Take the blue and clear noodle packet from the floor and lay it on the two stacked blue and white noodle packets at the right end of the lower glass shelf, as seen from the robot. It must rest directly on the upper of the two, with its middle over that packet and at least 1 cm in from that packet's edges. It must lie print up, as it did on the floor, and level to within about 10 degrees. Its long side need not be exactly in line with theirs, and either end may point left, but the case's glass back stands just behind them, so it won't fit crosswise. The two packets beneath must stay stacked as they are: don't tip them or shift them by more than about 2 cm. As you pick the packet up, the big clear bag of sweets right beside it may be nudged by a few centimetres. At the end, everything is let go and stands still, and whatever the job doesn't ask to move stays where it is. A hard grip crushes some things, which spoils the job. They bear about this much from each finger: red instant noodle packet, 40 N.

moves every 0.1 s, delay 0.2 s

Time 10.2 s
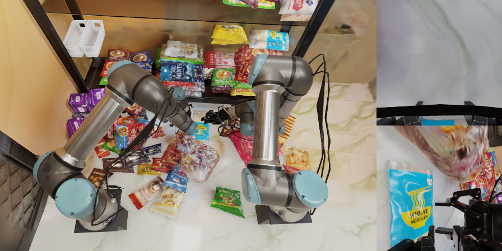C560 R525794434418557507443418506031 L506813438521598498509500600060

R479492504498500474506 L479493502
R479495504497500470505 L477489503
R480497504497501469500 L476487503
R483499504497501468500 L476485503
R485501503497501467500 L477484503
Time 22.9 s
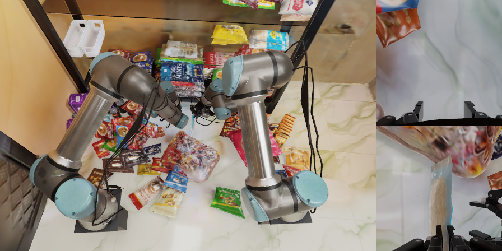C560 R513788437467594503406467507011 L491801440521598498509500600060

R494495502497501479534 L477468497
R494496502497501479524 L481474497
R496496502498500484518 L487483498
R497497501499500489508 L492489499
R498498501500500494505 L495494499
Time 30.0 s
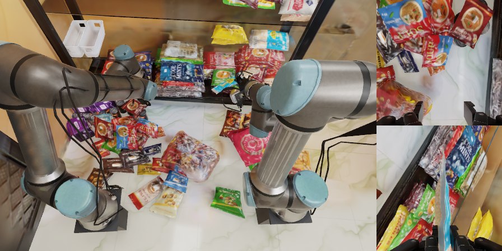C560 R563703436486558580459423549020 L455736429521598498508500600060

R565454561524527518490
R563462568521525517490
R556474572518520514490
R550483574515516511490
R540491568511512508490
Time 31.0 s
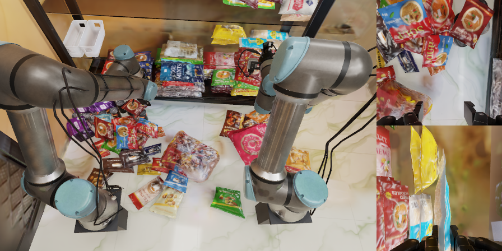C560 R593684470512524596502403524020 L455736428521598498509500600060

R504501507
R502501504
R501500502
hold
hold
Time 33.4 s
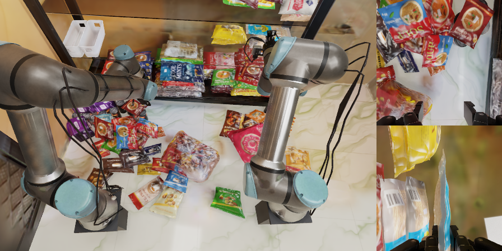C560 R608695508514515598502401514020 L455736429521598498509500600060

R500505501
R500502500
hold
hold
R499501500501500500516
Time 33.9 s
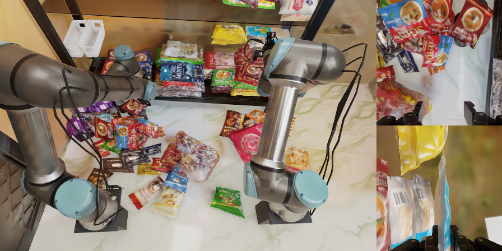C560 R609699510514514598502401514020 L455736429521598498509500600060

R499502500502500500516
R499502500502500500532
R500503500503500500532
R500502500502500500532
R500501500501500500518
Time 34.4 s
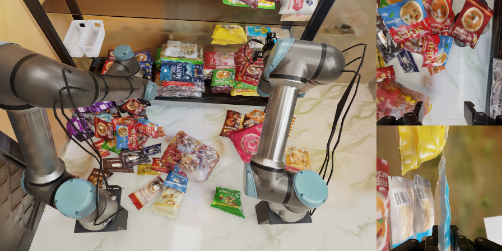C560 R609699510514513598502401513027 L455736429521598498509500600060

R499500495501500500510
R498500489
R495498474
R493496461499500500500
R490490448498500501500
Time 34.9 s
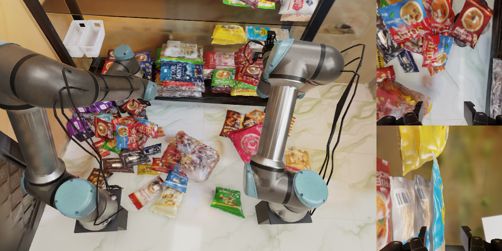C560 R608700509514512598502401511052 L455736429521598498509500600060

R487487439497500501500
R485483433495500501500
R484481430495500501500
R483478429494500501500
R482477429493500501500
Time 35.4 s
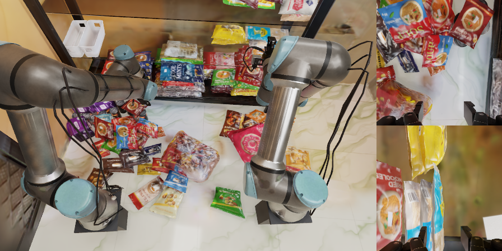C560 R605698493514514598502401514052 L455736429521598498509500600060

R483476433493500501500
R483476436493500501500
R486480448494500501500
R488484458495500501500
R492489472496500500500
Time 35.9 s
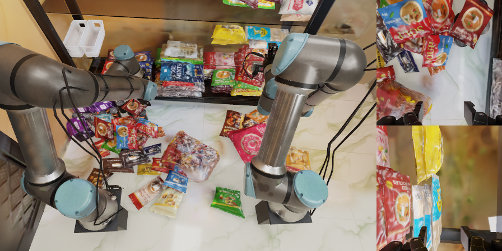C560 R601691473513521597503402520052 L455736429521598498509500600060

R495494483
R497497491
R499498495
R499499497
R499499498
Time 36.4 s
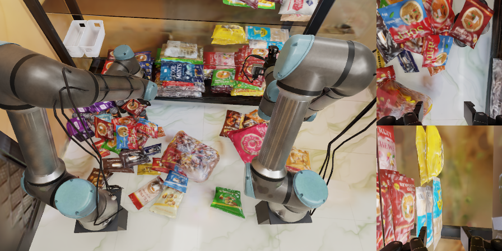C560 R599688465513524596504403524052 L455736429521598498509500600060

hold
hold
hold
hold
hold
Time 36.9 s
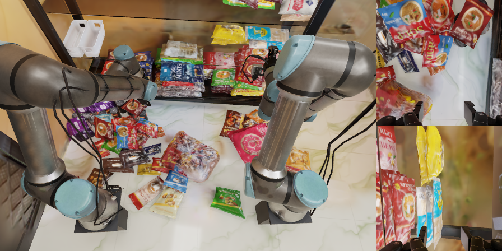C560 R598687464513525596503403525052 L455736429521598498509500600060

hold
hold
hold
hold
hold
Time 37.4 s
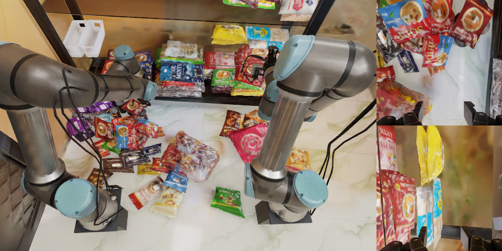C560 R598687464513525596503403525052 L455736429521598498509500600060

hold
hold
hold
hold
hold
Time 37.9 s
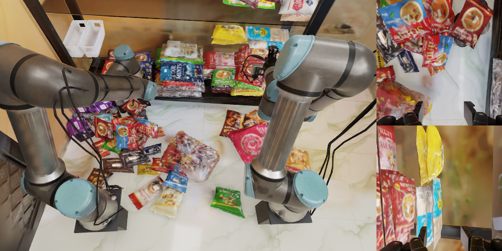C560 R598687464513525596503403524052 L455736429521598498509500600060

done
